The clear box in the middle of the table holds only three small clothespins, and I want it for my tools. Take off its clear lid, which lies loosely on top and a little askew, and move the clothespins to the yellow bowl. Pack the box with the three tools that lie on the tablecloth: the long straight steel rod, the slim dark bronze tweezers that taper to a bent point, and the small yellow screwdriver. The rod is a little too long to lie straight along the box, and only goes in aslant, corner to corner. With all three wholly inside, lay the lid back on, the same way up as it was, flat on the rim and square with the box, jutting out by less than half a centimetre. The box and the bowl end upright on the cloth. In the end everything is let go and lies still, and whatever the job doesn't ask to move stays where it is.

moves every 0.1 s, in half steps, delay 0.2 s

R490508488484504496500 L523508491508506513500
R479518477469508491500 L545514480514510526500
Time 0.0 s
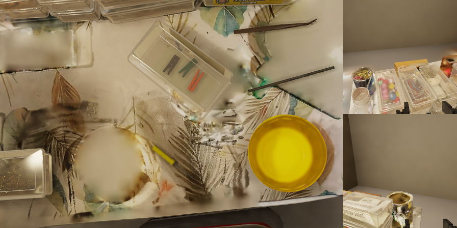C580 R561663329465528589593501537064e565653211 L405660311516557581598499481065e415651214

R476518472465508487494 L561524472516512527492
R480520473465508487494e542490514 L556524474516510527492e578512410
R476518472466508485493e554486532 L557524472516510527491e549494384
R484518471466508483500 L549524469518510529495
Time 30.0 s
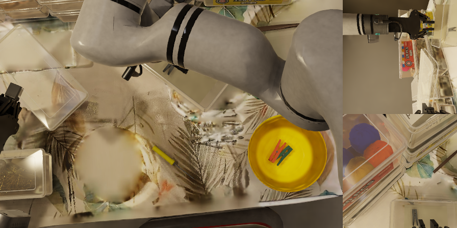C580 R481695305509599513582500443017e522608274 L424679290538503593499600497002e387629192

R490500501
R494500497
R497502495
R497500495
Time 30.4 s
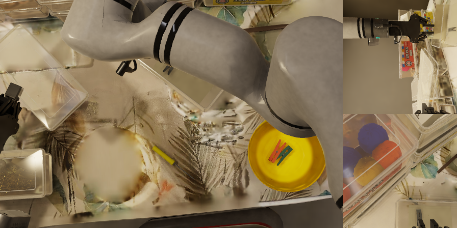C580 R480695306509599513582500443017e519608272 L424679290538503593499600497002e387629192

R498500498
hold
R498526498
R499548496
R499540492
R499534494
R500536498
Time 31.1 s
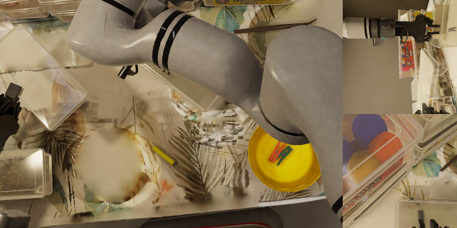C580 R479700306509599513582500443017e518610271 L424679290538503593499600497002e387629192

R499534496
R499528496
R499516496
R497514495
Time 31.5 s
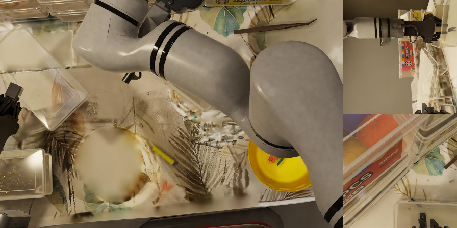C580 R480707306509599513582500443017e515613268 L424679290538503593499600497002e387629192

R498514498
R497516495
R497516495
R497510495
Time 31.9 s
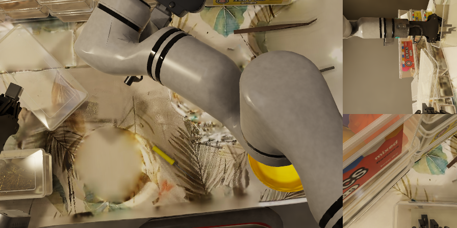C580 R480710306509599513582500443017e513614266 L424679290538503593499600497002e387629192

R497508495
R499506496
R499506496500498500494
R499506496500498500494
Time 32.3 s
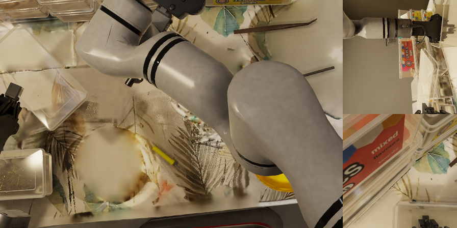C580 R479712306509599513582500443017e511614264 L424679290538503593499600497002e387629192

R500504498500500500485
R500504498498500500488e491496495
R500502498498500500495e491496495
R500502498500500500495
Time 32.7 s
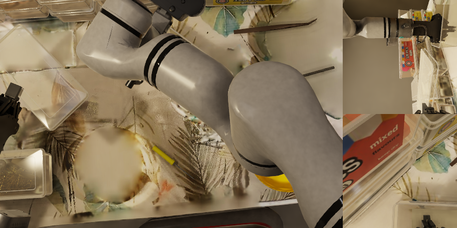C580 R479712306509599513583500444006e511614264 L424679290538503593499600497002e387629192

R500502498500500500495
hold
hold
hold
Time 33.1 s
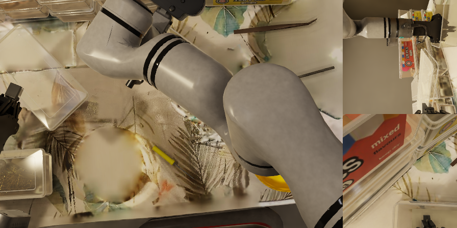C580 R479713306509599513583500444006e512614265 L424679290538503593499600497002e387629192

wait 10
R500466498
R500428498
R509412507
R511414506
R529442484498488500495
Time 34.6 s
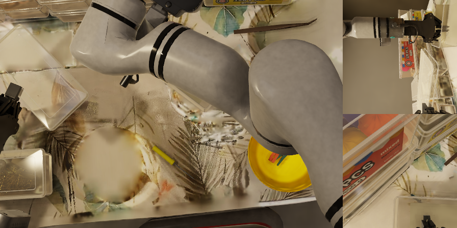C580 R479704304508599512583500444006e517611270 L424679290538503593499600497002e387629192

R547468466496478499495
R564492461496476499495
R562498460496476501495
R565500459494476499495
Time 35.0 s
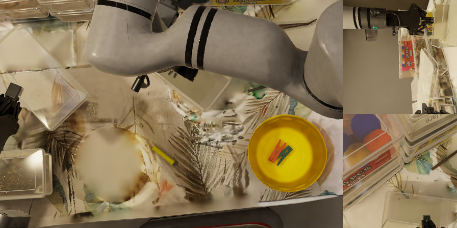C580 R485694299507599512588500453006e529608277 L424679290538503593499600497002e387629192

R542500476496486499495
R540500475498486500495
R548500462498480502495
R561502456496476499495
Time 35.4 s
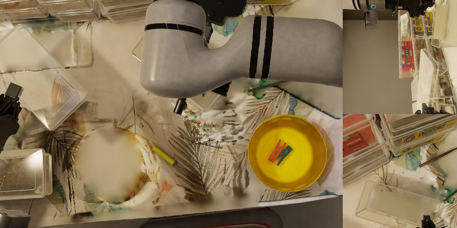C580 R495694292505599510594499467006e543610280 L424679290538503593499600497002e387629192

R542500474496486499495
R540500473496486499495
R548500462496478501495
R559502454494476501495
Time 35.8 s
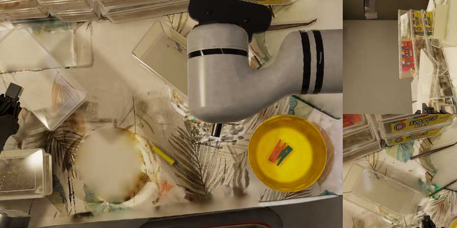C580 R504694285503600508598499480006e554611280 L424679290538503593499600497002e387629192

R540500473498486500495
R540500473498486500495
R548500462496480501495
R561502454494478499495
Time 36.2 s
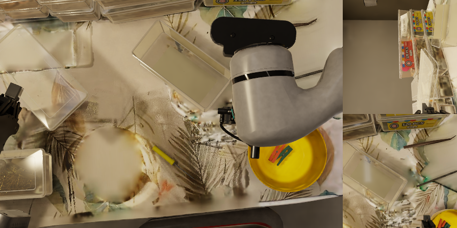C580 R513694277501600505600499494006e564611278 L424679290538503593499600497002e387629192

R538502473498486500495
R538504473498484500495e539508481
R546506464496476501495
R538506471496484499495
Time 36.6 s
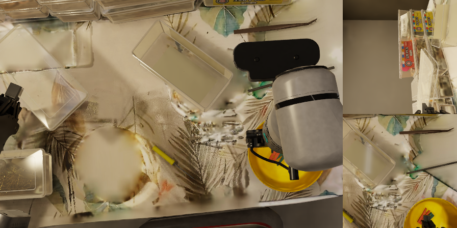C580 R522695269501600502600499509006e573611276 L424679290538503593499600497002e387629192

R524522485498488500495
R516534490500484502495
R516536488498486500495
R507518495500492500495
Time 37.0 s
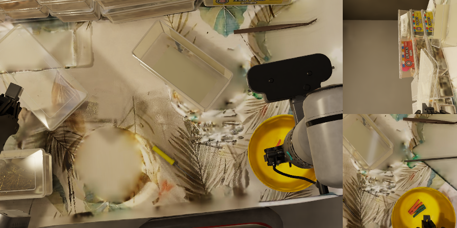C580 R528698264500600500598500522006e579613272 L424679290538503593499600497002e387629192

R502516500500496500495
R498520500500494500495
R500522500500494500495
R498518500
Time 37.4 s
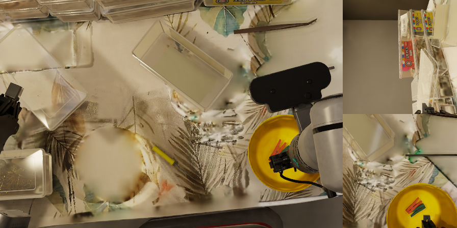C580 R530702263500600500596500528006e581615270 L424679290538503593499600497002e387629192

R500516500500496500495
R498516500
R498516502500496500495
R498514502
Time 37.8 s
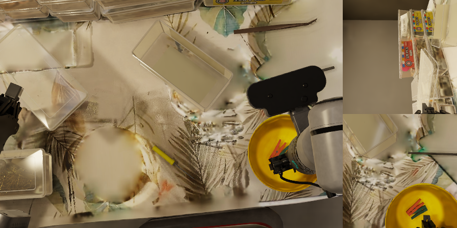C580 R530706263500600500595500532006e581617269 L424679290538503593499600497002e387629192

R498508500500498500514
R498502500500498500512e501510494
R498500500500500500509
hold
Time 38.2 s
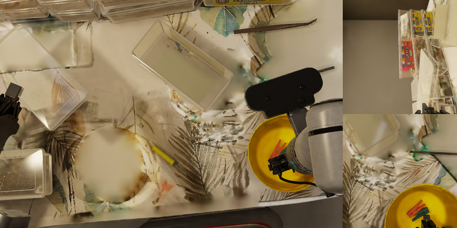C580 R530708263500600500594500533007e581618269 L424679290538503593499600497002e387629192

hold
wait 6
R502468502500488500500
R500436502500476500500
R501434510502472500500
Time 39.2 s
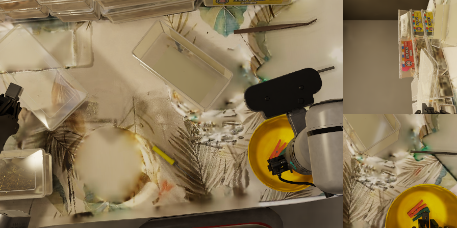C580 R529707263500600500594500535017e581618269 L424679290538503593499600497002e387629192

R502448516502472498500
R503468523500468498500
R498484526500462500500
R499494534500462500500e502488502
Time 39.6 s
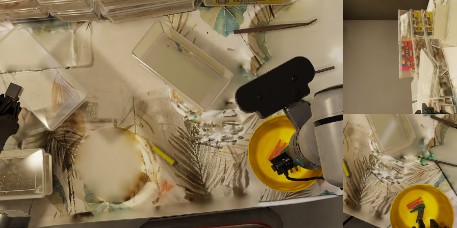C580 R529696265500600500585500553017e581610272 L424679290538503593499600497002e387629192

R497498536502462500500e500492502
R497500536500464500500
R495500536500464500500
R497498538502464500500
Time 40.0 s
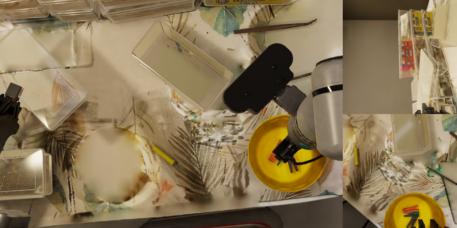C580 R528695271500600500565500576017e580607274 L424679290538503593499600497002e387629192

R497500536500464500500
R497500536500464500500
R497500536500464500500
R497500536500462500500
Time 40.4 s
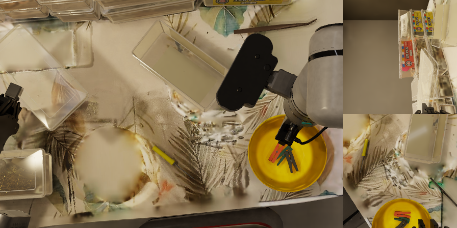C580 R527695279499600500542500591017e579604275 L424679290538503593499600497002e387629192

R497500538500464498500
R497500536500464500500
R493500533500462500500e489504505
R493500531500466500495
